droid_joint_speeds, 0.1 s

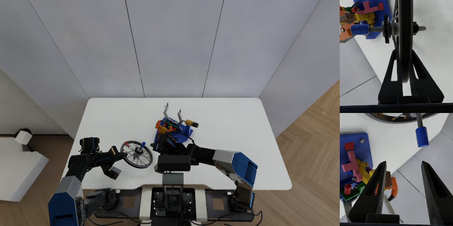R joints 66 108 -78 12 -6 -106, 210 88 157, 42 63 -66, 2 72 70, 44. L joints 9 68 -38 37 -44 142, 174 239 127, 40 -64 -65, -42 51 -76, 12. Camera -139 4 951, 57 2 -82, 2 -100 -1

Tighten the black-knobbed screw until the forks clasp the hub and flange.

[-0.19, -0.31, 0.28, 0.00, 0.30, 0.43, 0.54, -0.25, -0.10, -0.78, 0.74, 0.27, -0.79, 1.00]
